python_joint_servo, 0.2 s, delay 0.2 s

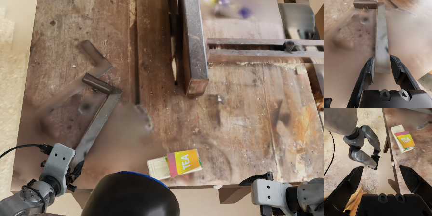R joints -43 -97 58 1 48 -24 78, 189 -202 102, -16 64 -75, 97 23 -1, 82. L joints 44 53 10 -52 -54 28 19, 188 203 14, 78 -10 -62, -12 -99 1, 32. Camera -19 -10 857, 44 5 -89, 29 -95 9
right.servo_j([-0.749, -1.689, 1.014, 0.018, 0.846, -0.426, 1.369])
right.gripper.move(0.082)
left.servo_j([0.764, 0.933, 0.181, -0.899, -0.943, 0.486, 0.325])
left.gripper.move(0.032)

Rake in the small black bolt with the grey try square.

left.servo_j([0.599, 0.935, 0.097, -0.853, -0.971, 0.539, 0.383])
left.gripper.move(0.000)
